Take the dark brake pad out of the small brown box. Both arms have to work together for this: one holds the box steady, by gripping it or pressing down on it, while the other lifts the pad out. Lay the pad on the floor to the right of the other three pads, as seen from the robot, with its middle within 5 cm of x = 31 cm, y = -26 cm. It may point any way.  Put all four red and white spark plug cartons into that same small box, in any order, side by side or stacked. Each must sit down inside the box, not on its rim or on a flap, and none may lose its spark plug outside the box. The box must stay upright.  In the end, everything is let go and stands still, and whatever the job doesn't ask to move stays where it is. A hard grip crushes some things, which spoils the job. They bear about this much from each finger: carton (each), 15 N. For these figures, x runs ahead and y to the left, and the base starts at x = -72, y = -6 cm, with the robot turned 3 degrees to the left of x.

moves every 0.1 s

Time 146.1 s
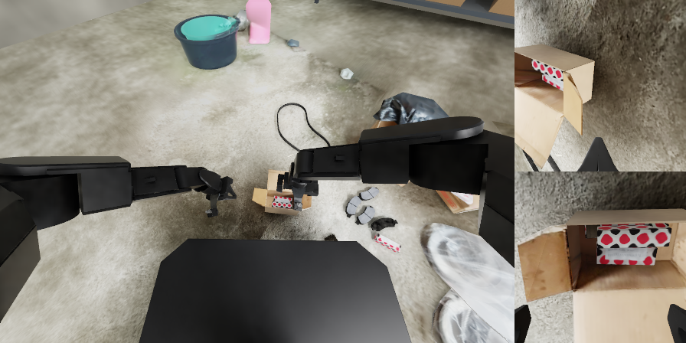C559 R538653322502600502401502516098e585553303 L477653316558582497418558503000e405556289

R562479488500506502500
R567493482499508502500
R567499479500508502500
R567505475500508501500
R566510470499507500500
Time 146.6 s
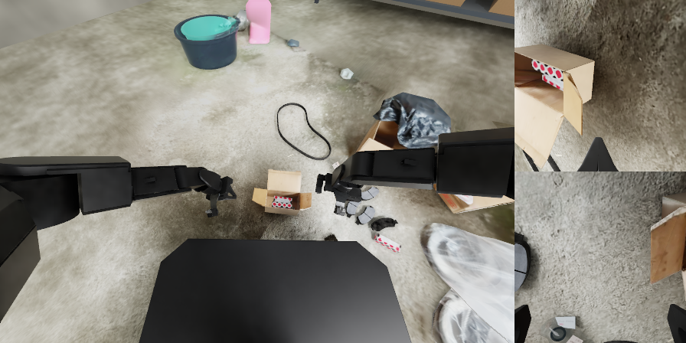C559 R571651315501600505404500529098e612545291 L477653316558582497418558503000e405556289

R567514467499507500500
R567516465499508500500
R568518462499508498500
R568521462500508498500
R569523461500509498500
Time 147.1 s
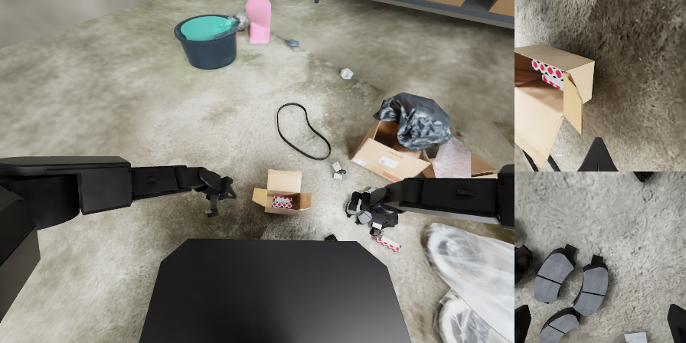C559 R600659300499600507408496539098e628544274 L477653316558582497418558503000e405556289

R572524459499509496500
R567527460499509496500
R561529462500508496500
R549530468499507497500
R540529475499506497500
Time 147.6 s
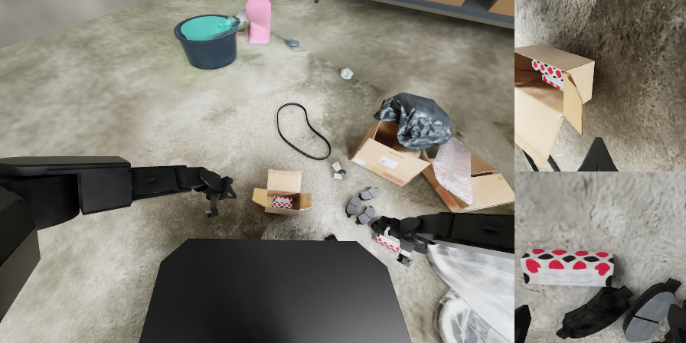C559 R625673282502600506412499548098e632549264 L477653316558582497418558503000e405556289

R525517491500504497500
R508507500
R493502506
R492501506
R493501505
